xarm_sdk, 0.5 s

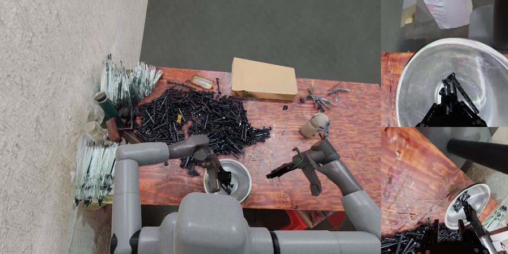R 293 -315 172, -8 51 -86, -55 69 46, 38. L 274 -131 53, -41 -48 -77, -16 87 -46, 8. Camera -3 33 1217, 45 2 -89, 2 -100 -1
right.set_servo_cartesian([292.7, -314.8, 172.2, 151.5, 13.1, -148.5])
right.set_gripper_position(461)
left.set_servo_cartesian([273.7, -131.1, 53.0, -149.2, -26.1, 175.8])
left.set_gripper_position(102)

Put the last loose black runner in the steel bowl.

right.set_servo_cartesian([292.5, -314.7, 172.1, 151.5, 13.1, -148.5])
right.set_gripper_position(472)
left.set_servo_cartesian([272.9, -135.4, 48.0, -148.9, -26.2, 175.7])
left.set_gripper_position(18)
